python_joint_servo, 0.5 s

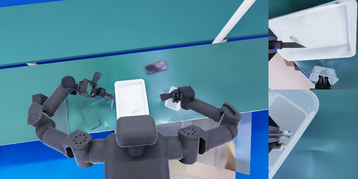R joints -38 -66 74 -115 15 39 59, 336 -306 27, 1 1 -100, 99 16 1, 13. L joints -53 62 -64 -94 141 71 21, 324 148 184, -19 -72 -67, -9 -66 74, 15. Camera 23 1 1298, 30 -1 -95, -4 -100 -1
right.servo_j([-0.671, -1.159, 1.286, -2.006, 0.258, 0.681, 1.028])
right.gripper.move(0.013)
left.servo_j([-0.921, 1.078, -1.114, -1.645, 2.464, 1.234, 0.374])
left.gripper.move(0.015)

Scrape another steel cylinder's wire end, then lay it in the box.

right.servo_j([-0.664, -1.154, 1.294, -1.999, 0.268, 0.682, 1.024])
right.gripper.move(0.024)
left.servo_j([-0.927, 1.080, -1.108, -1.637, 2.461, 1.237, 0.370])
left.gripper.move(0.000)
